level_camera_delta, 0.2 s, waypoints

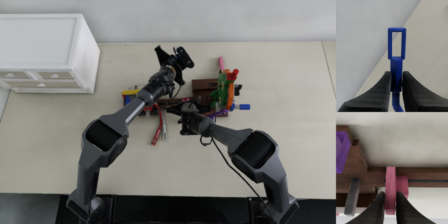R 41 936 403, 0 81 59, -100 0 0, 11. L -11 820 544, 16 60 79, 55 61 -57, 11. Camera 989, -4 93 37, 100 4 0

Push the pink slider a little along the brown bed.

R502500479498511500489 L496495496501500500489
